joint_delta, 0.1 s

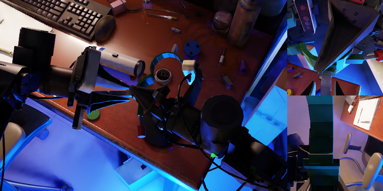R joints 48 75 72 -5 -5 73, 290 30 360, 59 79 -15, 12 -27 -96, 28. L joints -14 91 99 -58 72 59, 294 57 352, -6 -97 -24, -99 10 -14, 22. Camera 2 -4 879, 48 4 -88, 2 -100 -3

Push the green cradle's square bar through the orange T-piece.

R500500500500500500472 L511504511468504522501
